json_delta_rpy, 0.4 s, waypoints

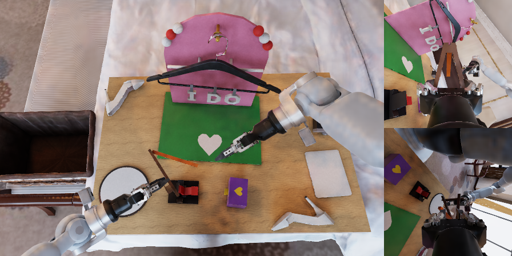R 409 -1 352, -45 73 -52, -46 31 83, 30. L 345 148 277, 61 -79 0, -28 -21 94, 84. Camera 167 26 1077, 40 8 -91, 14 -99 -2

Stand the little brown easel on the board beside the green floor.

{"right": {"position": {"x": 7.3, "y": -64.7, "z": 23.8}, "rotation": {"roll": -9.1, "pitch": -13.2, "yaw": -8.0}, "grip": 0.31}, "left": {"position": {"x": 51.0, "y": 50.6, "z": -14.6}, "rotation": {"roll": 21.3, "pitch": -3.3, "yaw": 11.9}, "grip": 0.67}}
